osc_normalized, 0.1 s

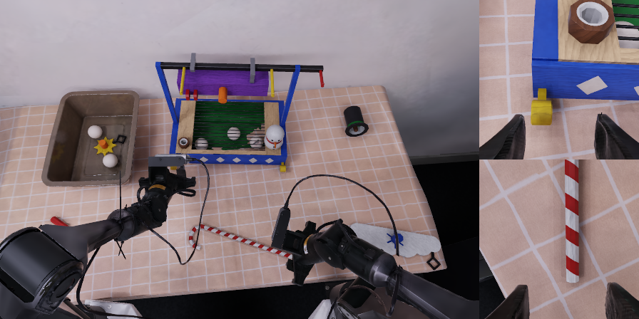R 111 -185 63, 6 16 -98, 92 -39 0, 42. L 363 109 64, 74 -15 -65, -11 -99 10, 42. Camera 4 -29 856, 43 -5 -90, -8 -100 2

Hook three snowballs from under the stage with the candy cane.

[0.000, 0.000, 0.000, 0.000, 0.000, 0.000, 0.17, -0.010, 0.014, -0.007, 0.022, -0.009, 0.001, 0.16]
